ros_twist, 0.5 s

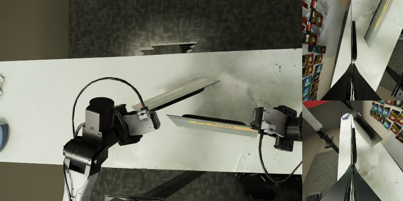R 277 -127 211, 0 86 -50, 97 -11 -19, 3. L 312 172 252, 37 -28 -89, -91 -29 -28, 2. Camera 310 -209 1321, 3 31 -95, 1 -95 -31

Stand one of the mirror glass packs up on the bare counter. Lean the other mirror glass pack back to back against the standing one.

right_twist: {linear: {x: 0.033, y: 0.003, z: -0.013}, angular: {x: -0.06, y: -0.15, z: 0.13}}
right_gripper: {position: 0.000}
left_twist: {linear: {x: 0.021, y: -0.018, z: -0.069}, angular: {x: -0.35, y: 0.13, z: -0.37}}
left_gripper: {position: 0.000}
